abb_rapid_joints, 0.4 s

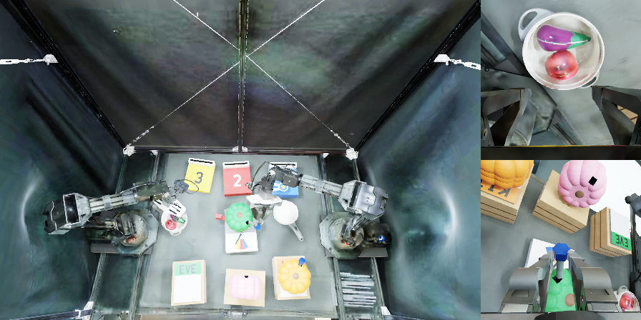R joints -26 6 11 46 82 32, 9 -74 212, -67 23 -71, -20 86 47, 16. L joints 25 -23 45 -6 75 -34, 51 301 125, -15 9 -98, -50 -87 -1, 65. Camera -227 4 1244, 44 0 -90, 1 -100 1
T_ROB_R: MoveAbsJ [-26.1,5.5,10.9,45.9,81.6,31.9], vmax, fine, tool0;
T_ROB_R: g_MoveTo 16.2;
T_ROB_L: MoveAbsJ [24.6,-23.1,45.3,-5.8,74.8,-34.3], vmax, fine, tool0;
T_ROB_L: g_MoveTo 64.5;

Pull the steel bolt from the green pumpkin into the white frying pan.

T_ROB_R: MoveAbsJ [-25.5,3.3,11.8,42.4,80.1,36.7], vmax, fine, tool0;
T_ROB_R: g_MoveTo 11.9;
